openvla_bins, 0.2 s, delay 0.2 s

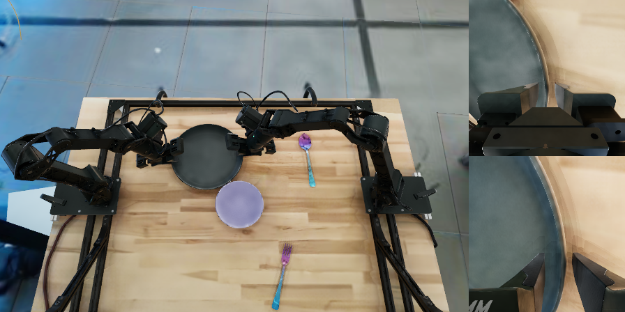R 23 -7 1100, -48 41 78, 87 11 48, 21. L -213 16 1088, 48 31 82, -87 29 40, 20. Camera 1030, 0 -40 -91

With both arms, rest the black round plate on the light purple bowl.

128 126 125 128 128 128 0 128 126 124 127 127 127 0
